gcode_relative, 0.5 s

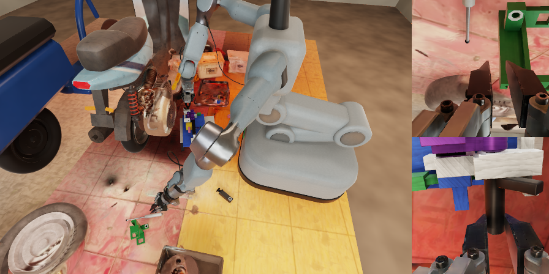R 451 -139 176, 8 -4 -100, 94 33 6, 15. L 411 586 131, 57 33 -75, -52 85 -2, 14. Camera 63 880 1126, 16 -63 -76, -97 -25 0

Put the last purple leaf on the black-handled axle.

T1 G91 G1 X-0.1 Y-2.1 Z-0.2 A-0.1 B0.2 C-0.3 S0.0
T2 G91 G1 X22.4 Y30.9 Z-29.2 A1.4 B-2.8 C0.9 S12.7
